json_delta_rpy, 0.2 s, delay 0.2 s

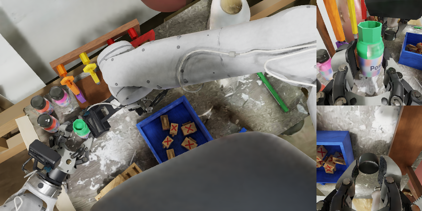R 401 -19 85, 0 0 -100, 98 17 1, 35. L 385 110 101, 58 -81 8, -81 -58 0, 41. Camera 181 7 1022, 19 -8 -98, -38 -92 0

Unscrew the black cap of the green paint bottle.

{"right": {"position": {"x": 3.3, "y": -6.8, "z": -12.6}, "rotation": {"roll": 0.1, "pitch": 0.1, "yaw": -0.9}, "grip": 0.00}, "left": {"grip": 0.00}}
